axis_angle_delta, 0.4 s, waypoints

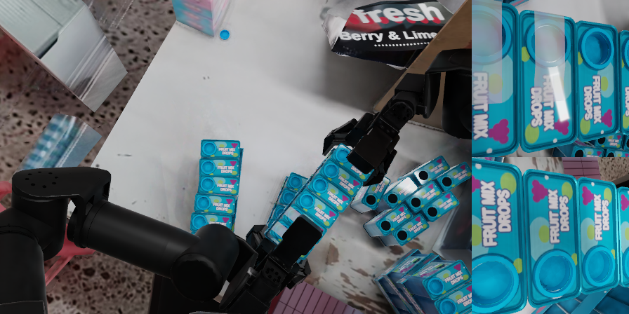R 362 -164 163, -43 28 -86, 54 84 0, 88. L 194 -57 163, 40 -25 -88, -53 -85 0, 87. Camera 176 30 1057, 20 2 -98, 12 -99 0

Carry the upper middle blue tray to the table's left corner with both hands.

right position: 0.1 0.1 6.3; rotation: -0.02 -0.01 -1.00 12.5; gripper: 7.2
left position: 2.9 3.5 6.5; rotation: -0.01 -0.01 -1.00 12.1; gripper: 7.2
